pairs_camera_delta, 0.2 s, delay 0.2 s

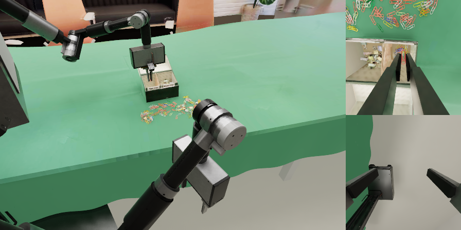R 56 220 612, -2 77 64, 56 54 -63, 82. L -113 -179 1108, 1 77 64, -92 26 -29, 7. Camera 680, 1 -78 -63

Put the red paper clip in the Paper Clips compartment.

R: rotation rx=+0.0 ry=+0.1 rz=+0.0 | L: position x=-5 y=+43 z=+60 rotation rx=-0.3 ry=-0.5 rz=+0.6 grip=-4
